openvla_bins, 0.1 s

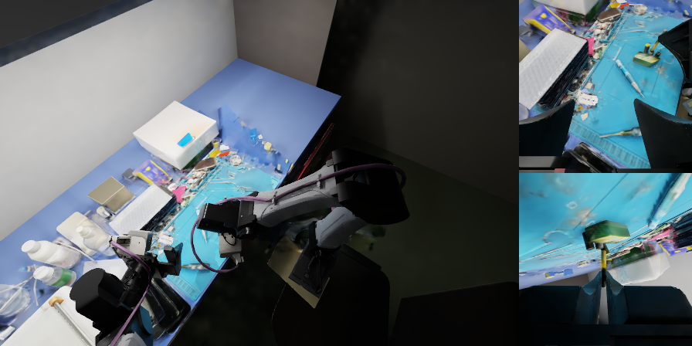R -107 97 702, -35 3 94, -94 0 -35, 6. L -258 190 597, 11 -62 78, 99 10 -6, 87. Camera 703, 0 -55 -83

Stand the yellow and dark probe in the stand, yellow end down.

129 129 129 129 127 128 0 128 128 128 128 128 128 255
